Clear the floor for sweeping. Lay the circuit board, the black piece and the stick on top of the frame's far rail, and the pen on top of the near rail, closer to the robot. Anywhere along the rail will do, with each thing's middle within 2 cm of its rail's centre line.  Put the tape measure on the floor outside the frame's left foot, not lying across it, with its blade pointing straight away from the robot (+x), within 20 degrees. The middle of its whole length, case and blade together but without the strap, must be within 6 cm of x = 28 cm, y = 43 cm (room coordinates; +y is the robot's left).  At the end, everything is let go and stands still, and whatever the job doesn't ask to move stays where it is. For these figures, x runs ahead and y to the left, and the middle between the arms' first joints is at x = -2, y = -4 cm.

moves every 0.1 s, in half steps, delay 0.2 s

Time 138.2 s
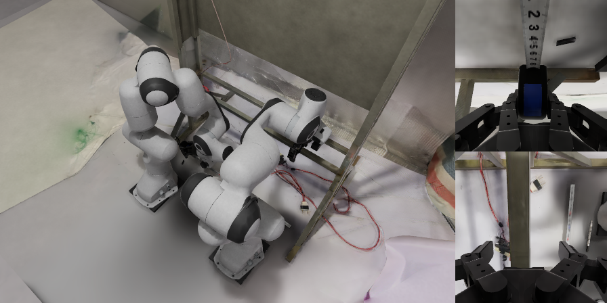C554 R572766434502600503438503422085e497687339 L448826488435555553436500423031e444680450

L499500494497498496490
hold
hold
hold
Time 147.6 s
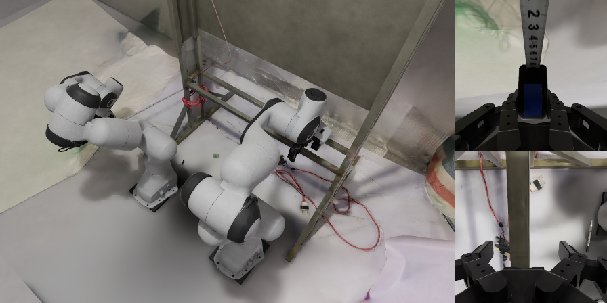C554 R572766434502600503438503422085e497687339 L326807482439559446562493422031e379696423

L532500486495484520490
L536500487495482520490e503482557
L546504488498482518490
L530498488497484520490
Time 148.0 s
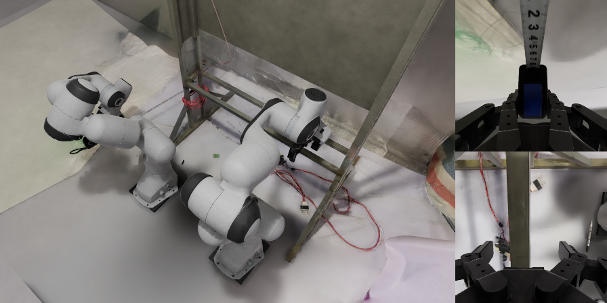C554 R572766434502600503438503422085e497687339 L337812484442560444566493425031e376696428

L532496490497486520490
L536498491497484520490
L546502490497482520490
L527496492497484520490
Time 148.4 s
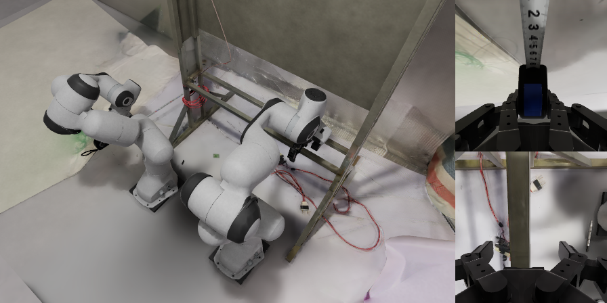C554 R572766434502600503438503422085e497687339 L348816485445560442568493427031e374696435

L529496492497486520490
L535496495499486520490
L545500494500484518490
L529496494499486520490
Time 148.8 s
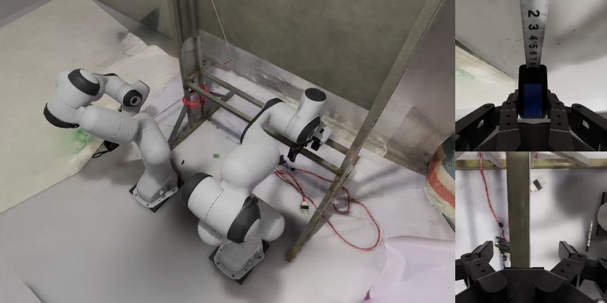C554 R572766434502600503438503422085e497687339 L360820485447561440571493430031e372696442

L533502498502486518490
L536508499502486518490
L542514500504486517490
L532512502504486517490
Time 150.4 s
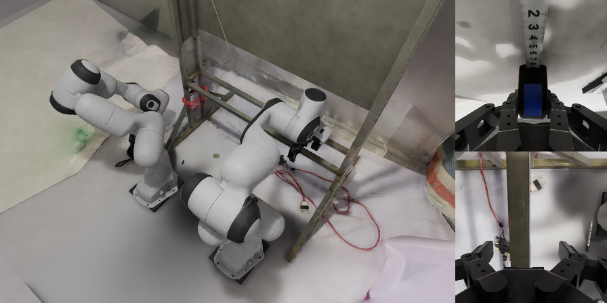C554 R572766434502600503438503422085e497687339 L383834483452558435576492436031e365706465

L459502521508494517490
L457500521508496517490
L457498521510496517490
L457496519508496517490
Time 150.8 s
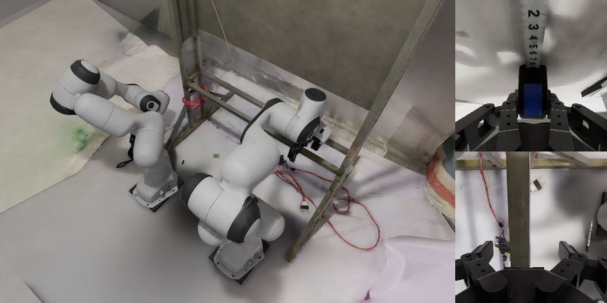C554 R572766434502600503438503422085e497687339 L383836483452559435577491436031e364707466

L462496513506496515490
L471494506503498510490
L481494504501500506490
L486494500
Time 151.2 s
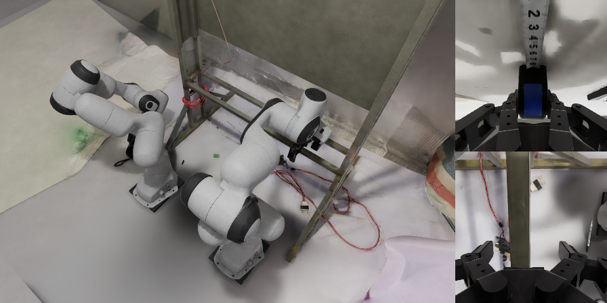C554 R572766434502600503438503422085e497687339 L380836485450559436578497437031e364708466

L490494499
L494496497
L499496496
L499496496
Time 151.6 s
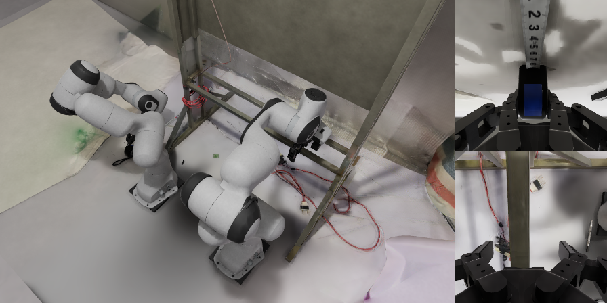C554 R572766434502600503438503422085e497687339 L378836486449558436578499437031e364708466

L499496496
L499496496
L499498496
L500498498
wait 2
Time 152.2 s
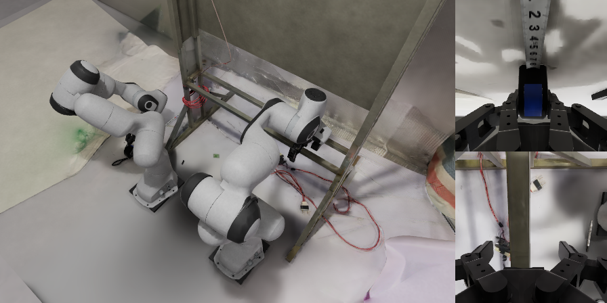C554 R572766434502600503438503422085e497687339 L378836486449557436578500438031e364708466

hold
R500480500 L502498500500500500533
R500458500 L502498500500500500533
R494430499 L505490505500500500533
R486408498501500504500 L509482509500500500525
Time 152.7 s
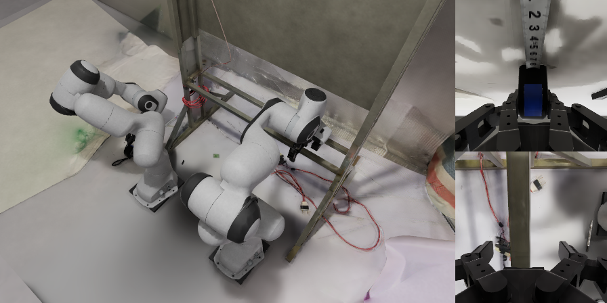C554 R573765434502600503438503422085e497688338 L378836485449557436578500437035e364707466

R484420496 L511482510500498500517
R456440498505500511500 L515476510498498498509
R428464499510500519500 L519470511
R404476497511500524500 L522464513496496497500
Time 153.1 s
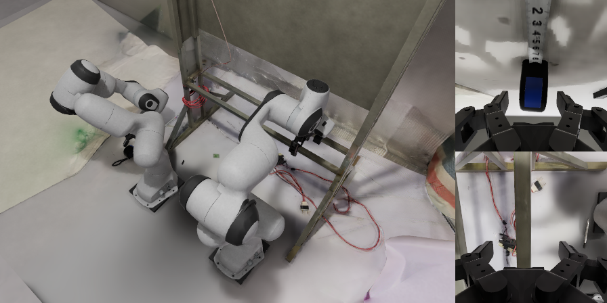C554 R572755434502600504438504422085e496689337 L378834487447558438577501436063e365706465

R422484496510500517500 L517472510496496497500
R418488493512500518500 L519468513496496497500
R410494492513500522500 L520462517497496496500
R402498493513500524500 L523458521497496496500
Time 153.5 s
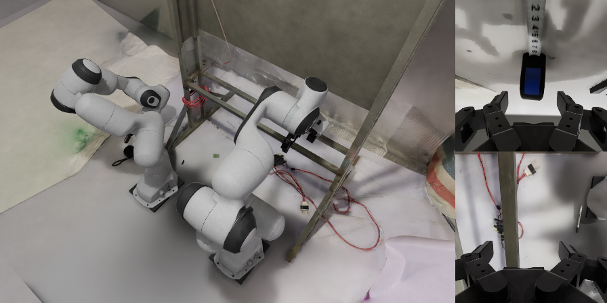C554 R562751435494599509438503422085e494691333 L380829489447557438577502436064e367704465

R418500491512502520500 L517464520497496496500
R426500492510502517500 L512478514497496496500
R433500491510502515500 L507490507497496496500
R439498492508502515500 L508496501495496493500
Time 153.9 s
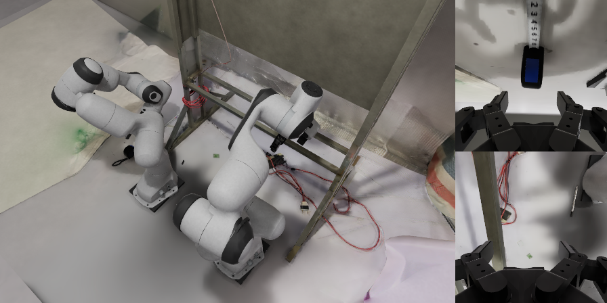C554 R551750435485598514438502421085e492696327 L382824492446557438577503436064e369702464

R444498493506502515500 L508498501495494493500
R453500492506500513500 L508498501497494494500
R459500493505500511500 L508498501497494496500
R463500493505500511500 L506500503497496496500
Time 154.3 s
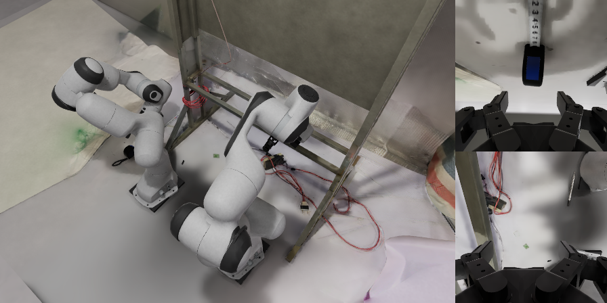C554 R544750434480596518438502422085e491699323 L383823492447557438577502436064e369701464

R465500493503502510500 L504500503
R464500495503502510500
R464500495503502510500
R471500494503500508500
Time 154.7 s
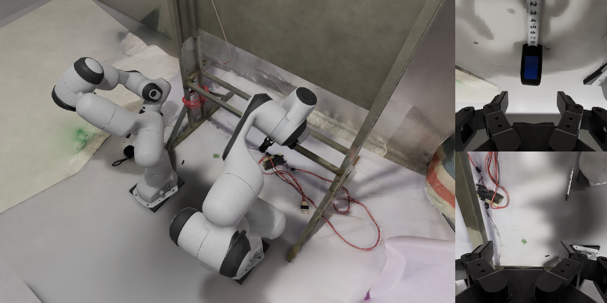C554 R540749434477595520438501422085e491701321 L383823492449557436578500437064e369701464

R476500495501500506500 L502504500
R483500494501500506500 L502504500
R485500494501502506500 L504502501
R484500496499502506500 L504502503
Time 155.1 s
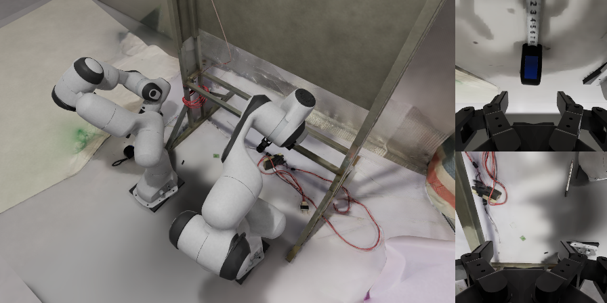C554 R538749434476595521438501421085e491702319 L383823492449557436578500438064e369701464

R484500496499502506500
R488500496
R492500497
R496500497
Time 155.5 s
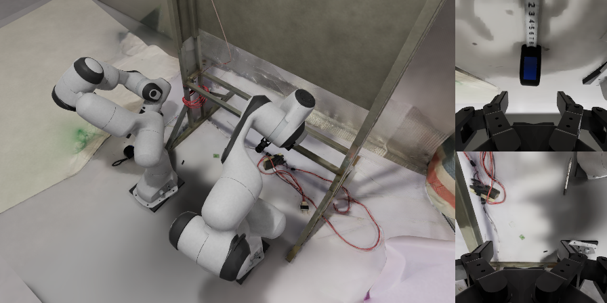C554 R537749434474594521438500422085e491703319 L383823492449557436578499437064e369702465

hold
hold
hold
hold
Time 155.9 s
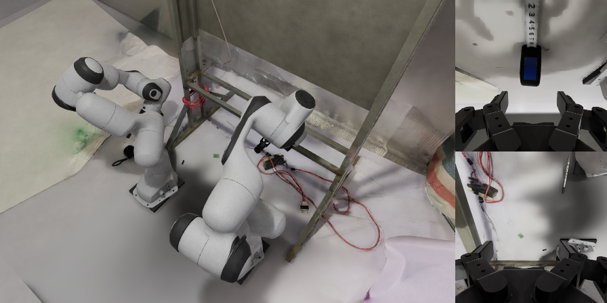C554 R536749433473594521437500422085e491703318 L383823493449557436578499437064e369702465

R487514504500492502460
R473530508497486506460
R454550512495478507460
R443566517495472509465
R453560518495474507475
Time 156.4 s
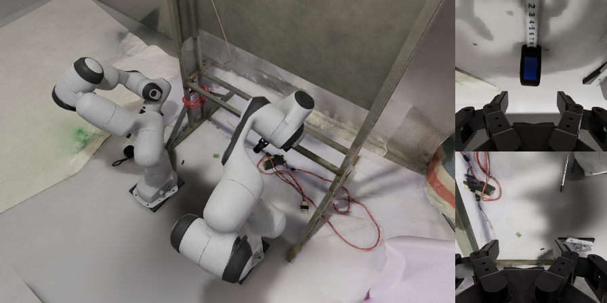C554 R533751433471593520439498420066e492703318 L383823493449557436578499437064e369702465

R455564522497472508485
R454566524497470506494
R448572525497468508500
R461558523499476504500
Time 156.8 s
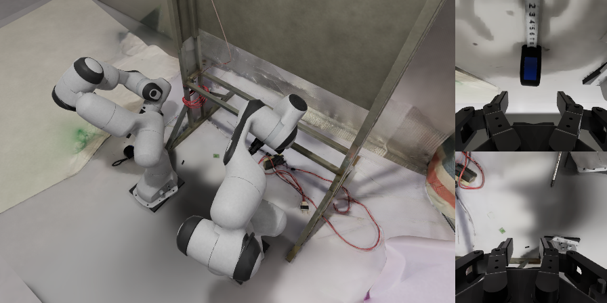C554 R524760434462592512450491414036e497701317 L383823493449557436578499438064e369702465

R459560523499476504500
R455562522499474504500
R447570521499470506500
R459558519499476504500
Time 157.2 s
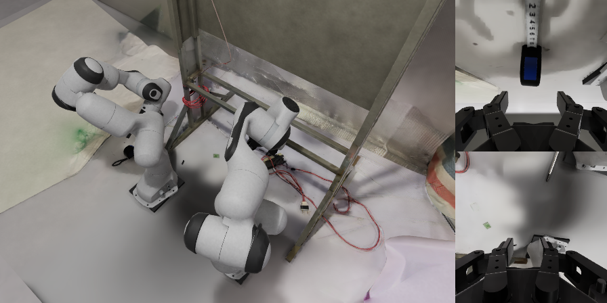C554 R516768435457590505462487409036e502697320 L383823493449557436578500438064e369702465

R457562519499476504500
R453564516499474506500
R444572515499472508500e524454566
R456560514499476504500e514462560
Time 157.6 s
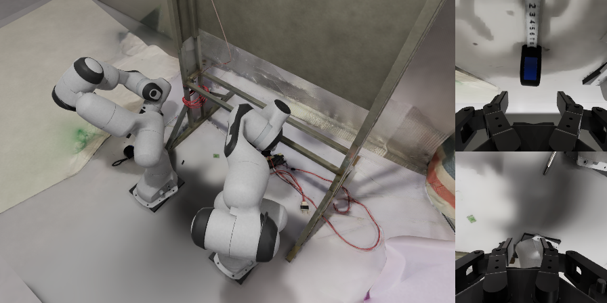C554 R508776435453588498473483405036e507693323 L383823493449557436578500438064e369702465

R454562514499476504500
R452564514501474504500
R442570511501472506500
R454560510501476504500
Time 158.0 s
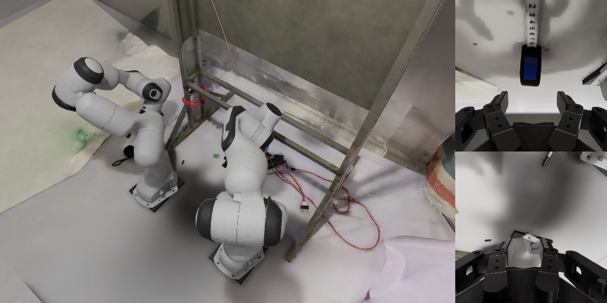C554 R499783435449586491485480403036e510689330 L383823493449557436578499438064e369702465

R453564508499476504500
R449566507501474506500
R439572506501472508500
R453562508501478506500
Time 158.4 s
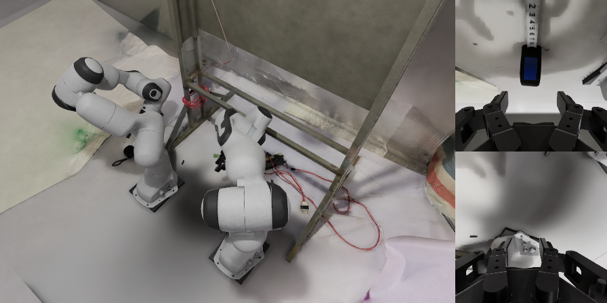C554 R491791434447583484497479402036e514684337 L383823493449557436578499438064e369702465

R451564506501476506500
R447566507501474506500
R434572507501472506500
R448558511501476504500
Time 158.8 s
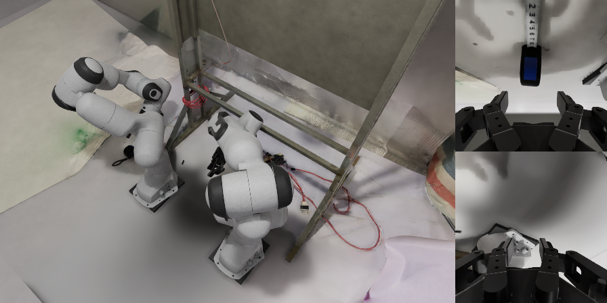C554 R482798432446581477508478403036e516681347 L383823493449557436578499438064e369702465

R444562513501476506500
R439566516503474508500
R431572517503470510500
R443562517501476508500
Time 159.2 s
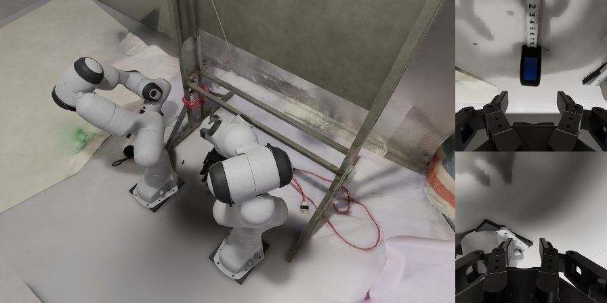C554 R474806430446579470519477405036e517678358 L383823493449557436578499438064e369702465

R443568523501474510500
R440572530502472512500
R431580535502468516500
R443568533502476512500
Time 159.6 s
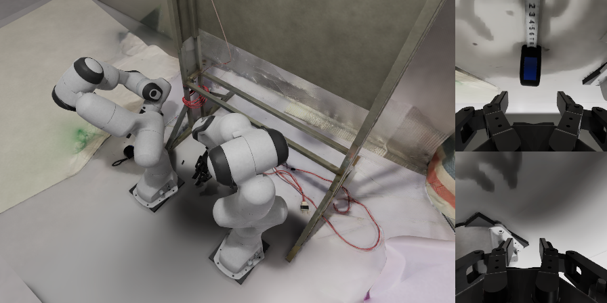C554 R466813430447576463531477408036e516678373 L384823492449557436578499438064e369702465

R445570547502474514500
R447572562504472517500
R446574574506468519500
R452572588508468519500
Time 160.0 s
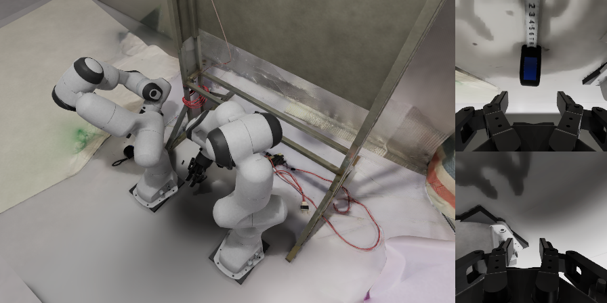C554 R458820432447573456543479412036e514681390 L384823492449557436578499438064e369702465

R459570599508466517500
R464566606510468515500
R476552588506474513500
R480544588509476511500
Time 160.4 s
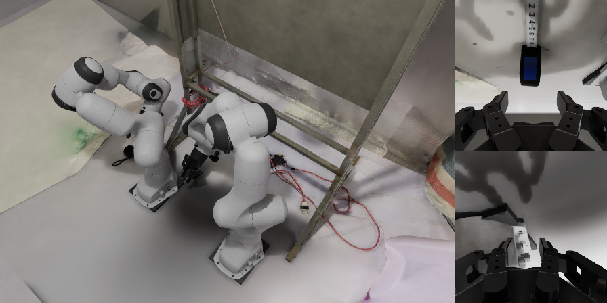C554 R452827442448570451556485419036e512687406 L384823492449557436578499438064e369702465

R484536591509474511500
R483530597509474511500e506564579
R485526583507478509500
R488526577507480509500
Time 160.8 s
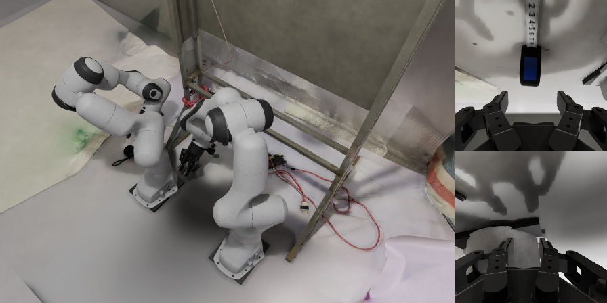C554 R448831454450570449565491424036e512694417 L384823492449557436578499438064e369702465

R491524567507482509500
R494520562507482509500
R497518556505484507500
R499518550505486507500
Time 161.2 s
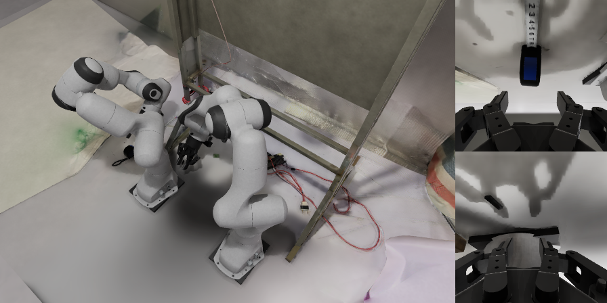C554 R446833463452571448570495429036e511699423 L384823492449557436578499438064e369702465

R502518543503486504500
R503518539503488504500
R501516534503488504500
R501516534503488504500
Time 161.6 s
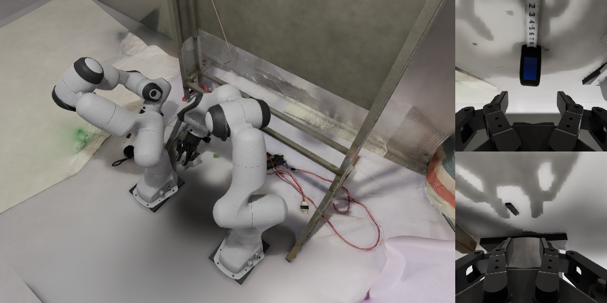C554 R445833469454571447573497432036e511702427 L383823492449557436578499438064e369702465

R502516533503488504500
R502516529503490504500
R505516523503490504500
R506514517504492503500
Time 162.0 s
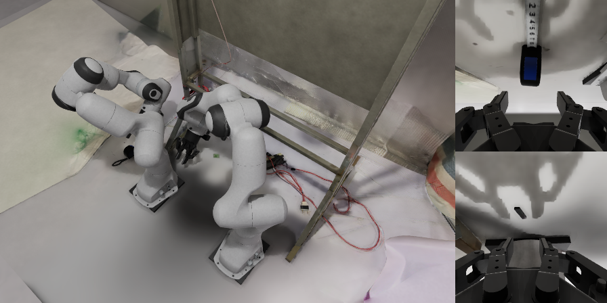C554 R444834471454571447574498433036e511704428 L383823492449557436578500438064e369702465

R506514515502492502500
R506512513502492502500
R506512513502492502500
R504512513502494502500
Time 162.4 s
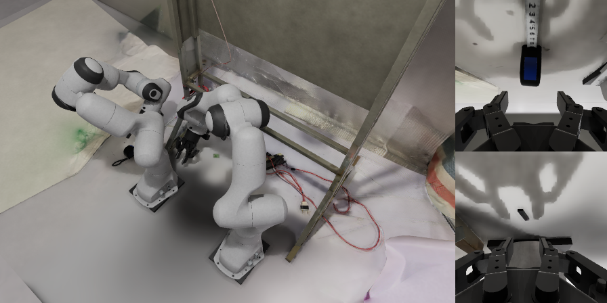C554 R444834472454571447575499434036e511705429 L383823492449557436578500438064e369702465

R503510508
R501506504
hold
hold
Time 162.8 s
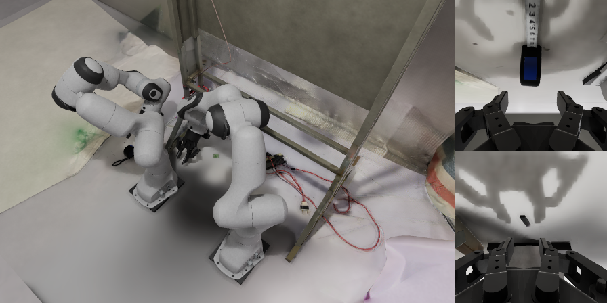C554 R445836474455571446577500436036e511707430 L383823492449557436578500438064e369702465

R500496500
R500496498
R500496498
R500496498
R500496498
R500496498
R500496498
R500496498
R500508500
R498518500
R498524500
R498532500
R498534502
R497534504
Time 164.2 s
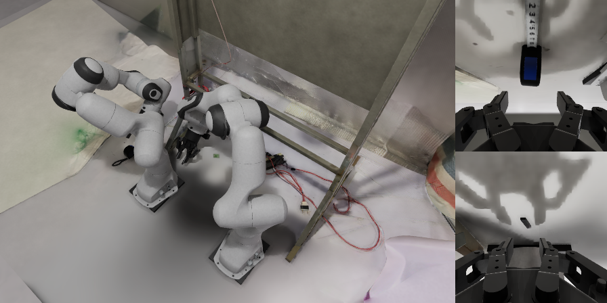C554 R445836474455571446577500436036e511707431 L383823492449557436578500438064e369702465

R497530508
R496528512
R496526514
R496524514
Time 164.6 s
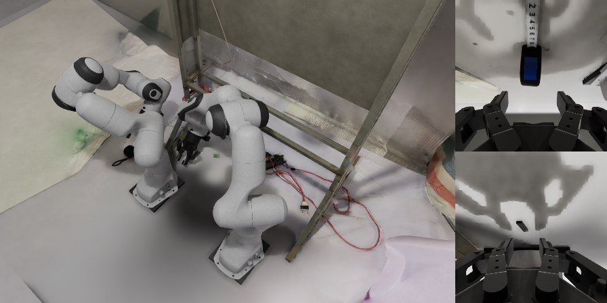C554 R445839473456570444577499437036e511709432 L383823492449557436578500438064e369702465

R496524514
R496524514
R496522514
R496522514
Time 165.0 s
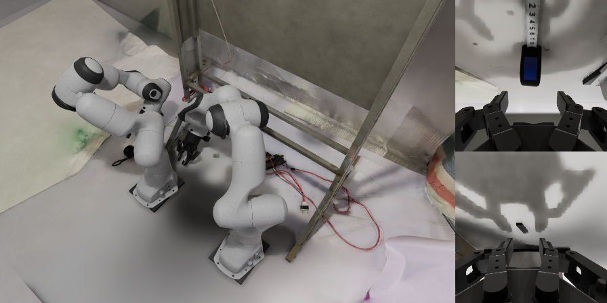C554 R445839473456570444577499437036e511709433 L383823492449557436578500438064e369702465

R496520514
R496518512
R497512508502500500464
R497506504500500500464
R498502502500500500468
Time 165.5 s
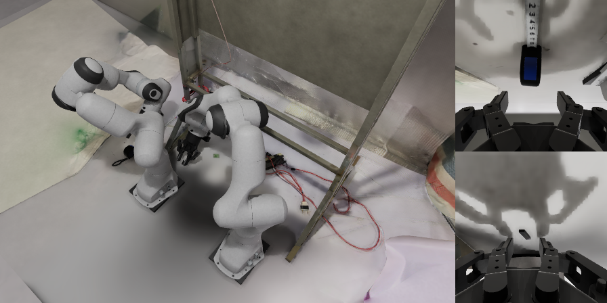C554 R445841474455571446577500436034e511710433 L383823492449557436578500438064e369702465

R498498502500500500478
R498496500500502500488
hold
R501506494
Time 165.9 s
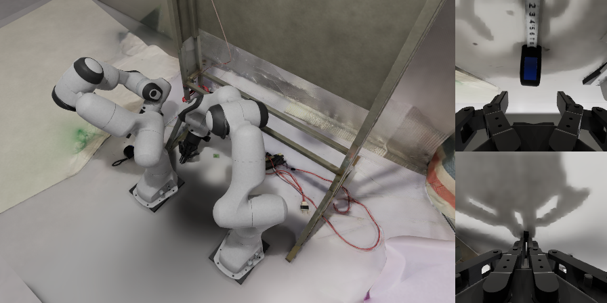C554 R445841475455571446577500437003e511711434 L383823492449557436578500438064e369702465

R499504494
R499502494
R499502494
R499502494
R499502494
R499502494
R499496494
R499490494
R499470494
R499450494
R501452494
R501454496
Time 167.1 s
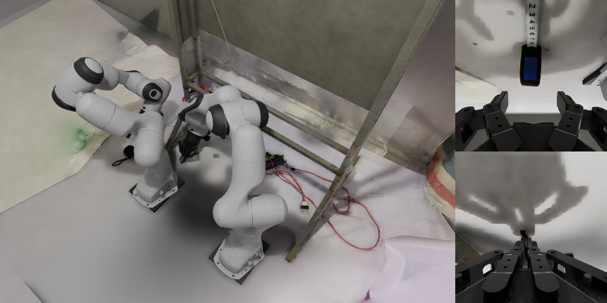C554 R445841475455571446577500436002e511710433 L383823492449557436578500438064e369702465

R502460498
R502466498
R502468498
R502472498
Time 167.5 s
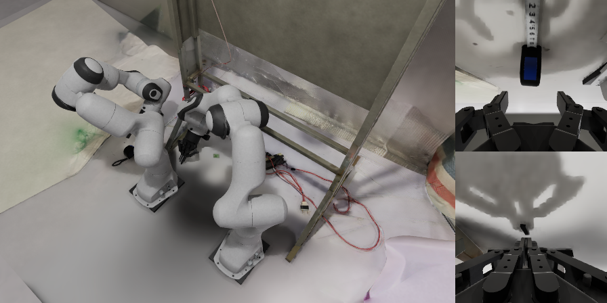C554 R445839475456572446577500436002e511708432 L383823492449557436578500438064e369702465

R503478496
R503486496
R504496499
hold
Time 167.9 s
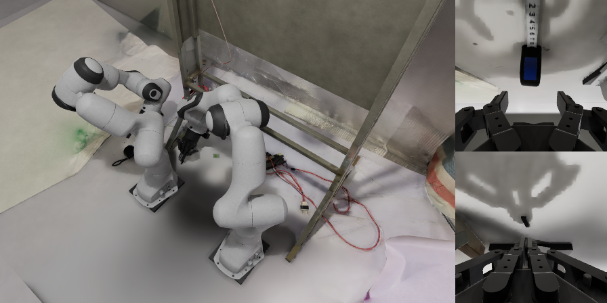C554 R445835474455572446577500436002e511707430 L383823492449557436578500438064e369702465

R502504500
R502504502
R498504502
R498504502
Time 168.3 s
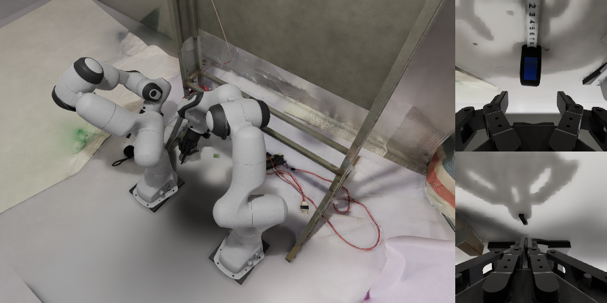C554 R445834474455571446577500436002e511706430 L383823492449557436578500438064e369702465

R498504502
R498502502
R498504502
R498502502
R498502502500498500535
R498502502500498500535
R497502504502498500531
R497502504502498500521
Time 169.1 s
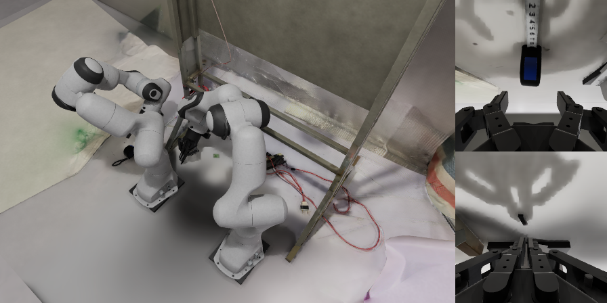C554 R445835474455571446577499436010e511706430 L383823492449557436578500438064e369702465

R497502504502498500512
R497502504
hold
hold
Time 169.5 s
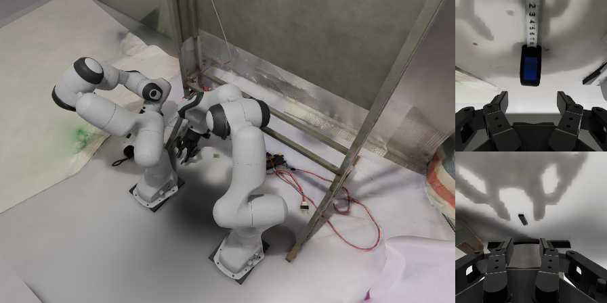C554 R445835474455571446577500436036e511706430 L383823492449557436578500438064e369702465

hold
hold
hold
hold
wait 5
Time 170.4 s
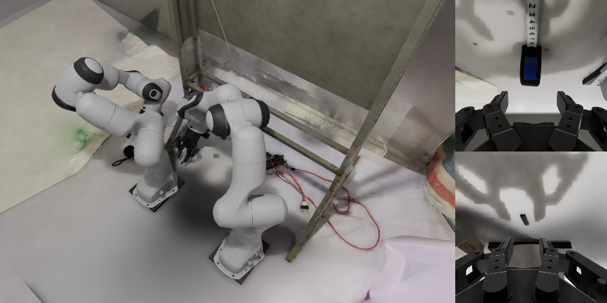C554 R445835474455571446577500436036e511707431 L383823492449557436578500438064e369702465

R496514501
R492530503
R491536505
R493538505
R497532506
R499526506
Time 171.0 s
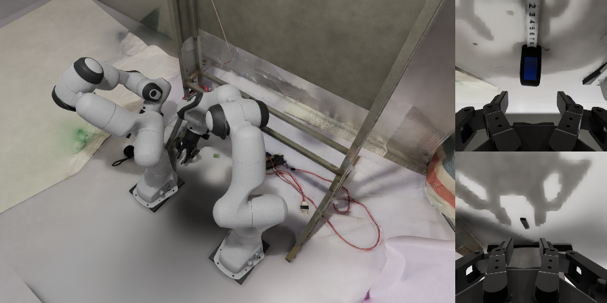C554 R444837474456571445577500437036e511708432 L383823492449557436578500438064e369702465

R499518508
R501514508
R501510506
R501510506
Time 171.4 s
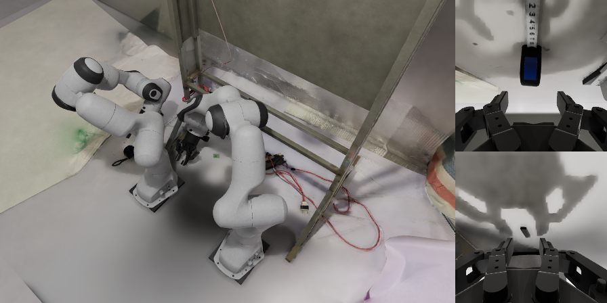C554 R444841474455571445577499437036e510710433 L383823492449557436578500438064e369702465

R501510506
R501508506
R501508504
R501508504
R501506504
R501506504
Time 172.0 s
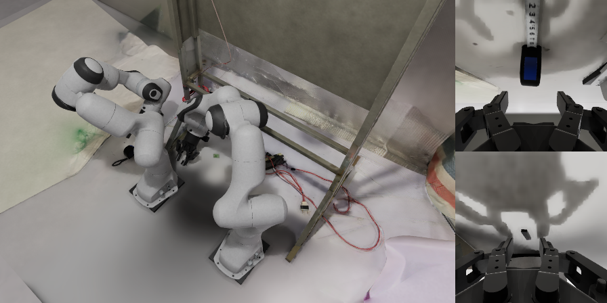C554 R444841474455571445577499437036e510711434 L383823492449557436578500438064e369702465

R502504502500502500464
R500502500500502500464
R498502502500502500468
R498498498500502500478
